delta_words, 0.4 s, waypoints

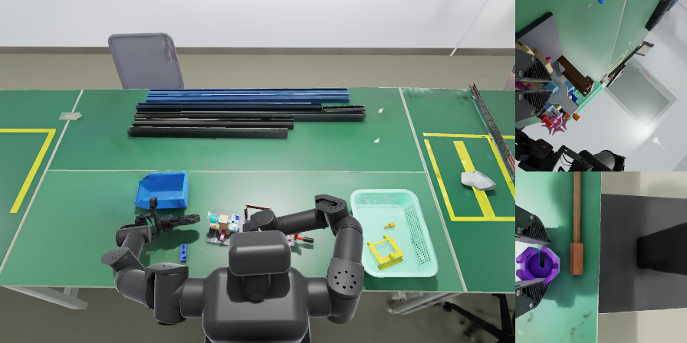R -47 1362 364, -1 97 -26, -100 -1 -1, 43. L -279 1280 569, 99 -1 16, 10 -71 -70, 12. Camera 1384, 0 84 54, 100 1 0

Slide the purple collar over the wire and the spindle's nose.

R right 20 up 135 away 38 tipaway 3 cw 1 tipleft 13 close 43 L right 65 up 135 away 2 tipaway 12 cw 9 tipleft 11 open 45
